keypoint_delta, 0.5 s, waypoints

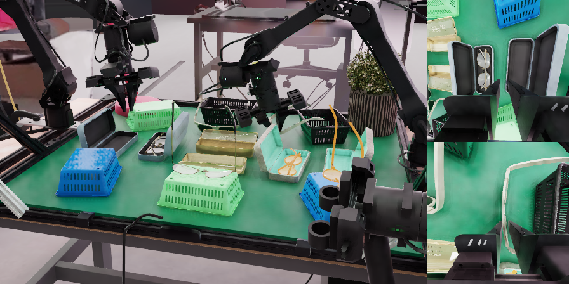R 165 455 1293, 27 92 27, 95 -30 9, 11. L -214 380 1261, 15 96 -26, -96 20 19, 13. Camera 485, 0 35 94, 100 0 0

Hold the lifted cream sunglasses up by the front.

R498472497513496505491502503 L538490526469499475541486484
